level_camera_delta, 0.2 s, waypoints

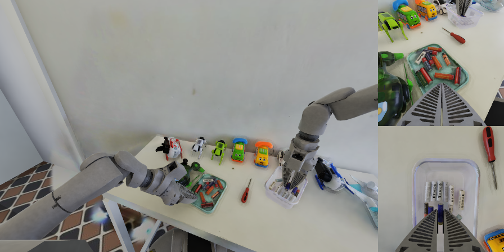R 416 536 462, 0 100 0, -70 0 72, 12. L 9 547 412, 63 74 25, 36 1 -93, 0. Base. Camera 566, -1 46 89, 100 2 0

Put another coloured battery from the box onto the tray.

R499473500500500500494 L498501499499499500500 B500500500
